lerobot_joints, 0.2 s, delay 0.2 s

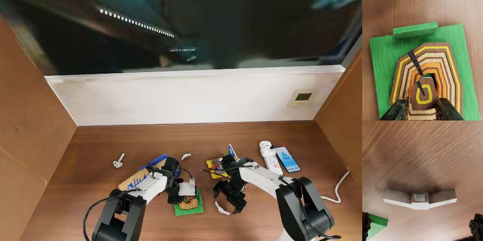R joints 21 101 61 -58 -18 64, 222 -104 51, -25 23 -94, -69 -72 0, 87. L joints -21 95 51 -38 27 72, 251 77 52, -3 -48 -88, -100 7 -1, 21. Camera -49 68 882, 69 2 -72, 0 -100 -3
{"right_j1.pos": 21.4, "right_j2.pos": 100.9, "right_j3.pos": 60.7, "right_j4.pos": -58.2, "right_j5.pos": -17.8, "right_j6.pos": 64.4, "right_grip.pos": 100, "left_j1.pos": -20.8, "left_j2.pos": 94.8, "left_j3.pos": 51.1, "left_j4.pos": -37.6, "left_j5.pos": 27.3, "left_j6.pos": 72.0, "left_grip.pos": 24}

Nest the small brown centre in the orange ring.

{"right_j1.pos": 21.4, "right_j2.pos": 100.9, "right_j3.pos": 60.7, "right_j4.pos": -58.2, "right_j5.pos": -17.8, "right_j6.pos": 64.4, "right_grip.pos": 100, "left_j1.pos": -21.0, "left_j2.pos": 94.5, "left_j3.pos": 50.2, "left_j4.pos": -37.2, "left_j5.pos": 28.1, "left_j6.pos": 71.7, "left_grip.pos": 11}
